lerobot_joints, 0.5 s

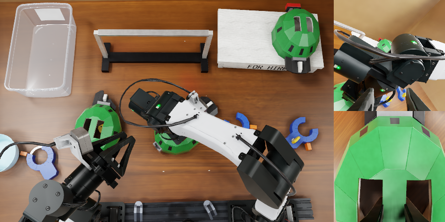R joints 51 110 81 -64 19 103, 251 -14 79, 20 -24 -95, -78 -63 -1, 18. L joints -29 10 31 -25 12 -41, 159 117 303, 74 -67 -7, -46 -58 67, 33. Camera 30 32 894, 31 -1 -95, -2 -100 0
{"right_j1.pos": 50.9, "right_j2.pos": 110.3, "right_j3.pos": 81.4, "right_j4.pos": -64.3, "right_j5.pos": 18.7, "right_j6.pos": 102.8, "right_grip.pos": 19, "left_j1.pos": -28.6, "left_j2.pos": 9.8, "left_j3.pos": 30.8, "left_j4.pos": -25.5, "left_j5.pos": 11.8, "left_j6.pos": -40.7, "left_grip.pos": 35}

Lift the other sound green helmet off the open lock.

{"right_j1.pos": 50.9, "right_j2.pos": 110.9, "right_j3.pos": 81.7, "right_j4.pos": -64.9, "right_j5.pos": 20.0, "right_j6.pos": 102.8, "right_grip.pos": 0, "left_j1.pos": -28.6, "left_j2.pos": 9.9, "left_j3.pos": 30.8, "left_j4.pos": -25.5, "left_j5.pos": 11.8, "left_j6.pos": -40.7, "left_grip.pos": 36}
